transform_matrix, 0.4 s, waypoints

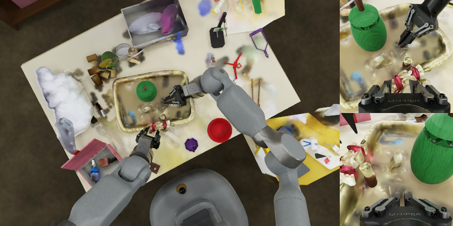R 590 -146 19, 14 66 -74, 98 -18 2, 8. L 506 -51 101, 34 -36 -87, -73 -69 0, 34. Camera 469 -108 1263, 5 -3 -100, -47 -88 0
right matrix: 0.117 0.984 0.136 0.590 0.733 -0.178 0.656 -0.146 0.670 0.022 -0.742 0.019; gripper: 0.008
left matrix: 0.598 -0.726 0.340 0.506 -0.632 -0.688 -0.357 -0.051 0.493 -0.001 -0.870 0.101; gripper: 0.034

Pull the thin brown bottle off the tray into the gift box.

right matrix: 0.132 0.984 0.120 0.582 0.748 -0.178 0.640 -0.152 0.651 0.005 -0.759 0.005; gripper: 0.009
left matrix: 0.624 -0.679 0.387 0.514 -0.573 -0.734 -0.364 -0.074 0.531 0.006 -0.847 0.100; gripper: 0.035
